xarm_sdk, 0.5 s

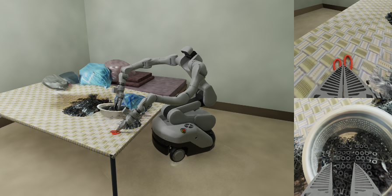R 678 -230 52, 29 22 -93, 36 -93 -11, 61. L 759 190 28, 69 -18 -70, -25 -97 1, 0. Camera 1015 1628 841, -32 -88 -34, -94 34 0
right.set_servo_cartesian([678.5, -230.0, 52.3, -173.2, -20.4, 18.9])
right.set_gripper_position(432)
left.set_servo_cartesian([758.7, 190.0, 27.8, 179.2, -45.8, -13.7])
left.set_gripper_position(0)

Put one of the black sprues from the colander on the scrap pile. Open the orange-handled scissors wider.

right.set_servo_cartesian([678.0, -229.3, 39.4, -173.4, -20.0, 19.1])
left.set_servo_cartesian([764.8, 190.0, 24.8, 179.9, -45.7, -13.2])
